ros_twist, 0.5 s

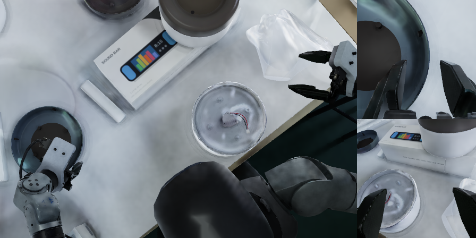R 148 -303 228, 72 54 -43, 51 -84 -19, 67. L 293 194 48, 21 -45 -87, -89 -46 2, 36. Camera 109 17 987, 13 -9 -99, -57 -82 0

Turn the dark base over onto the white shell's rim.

right_twist: {linear: {x: 0.000, y: 0.000, z: 0.000}, angular: {x: 0.00, y: 0.00, z: 0.00}}
right_gripper: {position: 0.066}
left_twist: {linear: {x: 0.006, y: -0.014, z: -0.026}, angular: {x: 0.00, y: 0.00, z: 0.00}}
left_gripper: {position: 0.035}
